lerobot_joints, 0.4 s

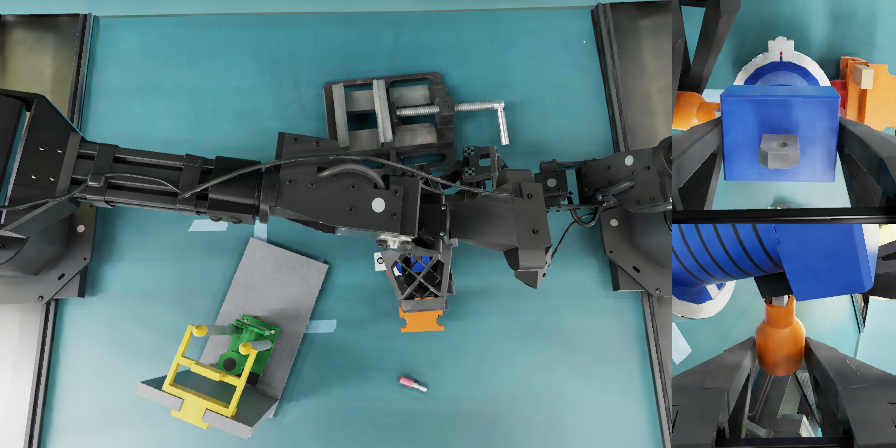R joints -7 6 68 -9 -53 -69, 22 -98 85, 1 95 -33, 31 31 90, 25. L joints -6 33 -25 3 67 -10, -48 -96 128, 1 -27 -96, -100 -5 0, 58. Camera -142 2 673, 23 2 -97, -1 -100 -2
{"right_j1.pos": -7.5, "right_j2.pos": 5.6, "right_j3.pos": 68.1, "right_j4.pos": -8.6, "right_j5.pos": -53.2, "right_j6.pos": -69.5, "right_grip.pos": 32, "left_j1.pos": -5.8, "left_j2.pos": 32.5, "left_j3.pos": -25.0, "left_j4.pos": 2.9, "left_j5.pos": 66.5, "left_j6.pos": -10.1, "left_grip.pos": 75}

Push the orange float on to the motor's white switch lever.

{"right_j1.pos": -8.6, "right_j2.pos": 4.9, "right_j3.pos": 67.7, "right_j4.pos": -10.9, "right_j5.pos": -51.4, "right_j6.pos": -67.9, "right_grip.pos": 17, "left_j1.pos": -5.0, "left_j2.pos": 33.0, "left_j3.pos": -24.8, "left_j4.pos": 3.8, "left_j5.pos": 66.4, "left_j6.pos": -10.5, "left_grip.pos": 59}
